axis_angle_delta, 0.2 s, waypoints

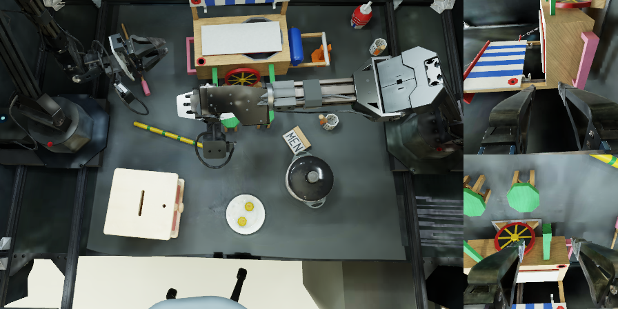R 45 75 134, 35 2 -94, -6 100 -1, 58. L 197 215 121, 27 -96 0, 0 0 -100, 28. Camera -239 26 818, 22 1 -97, 2 -100 -1

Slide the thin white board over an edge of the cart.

right position: 1.3 -1.8 1.7; rotation: 0.54 0.75 0.38 3.4; gripper: 6.0
left position: 0.0 0.0 0.0; rotation: -0.25 -0.97 0.07 0.1; gripper: 2.8
